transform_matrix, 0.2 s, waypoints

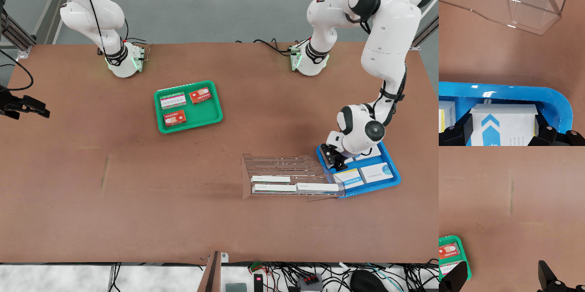R 533 -553 452, -8 1 -100, 4 -100 -1, 89. L 557 540 23, 0 0 -100, -96 -28 0, 73. Camera 848 28 1052, -34 -1 -94, 0 100 -1
right matrix: 0.996 0.038 -0.084 0.533 0.039 -0.999 0.005 -0.553 -0.084 -0.009 -0.996 0.452; gripper: 0.089
left matrix: 0.280 -0.960 0.004 0.557 -0.960 -0.280 -0.004 0.540 0.005 -0.003 -1.000 0.023; gripper: 0.073

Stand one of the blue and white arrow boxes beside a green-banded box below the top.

left matrix: 0.272 -0.962 0.005 0.548 -0.962 -0.272 -0.010 0.520 0.011 -0.002 -1.000 0.093; gripper: 0.033
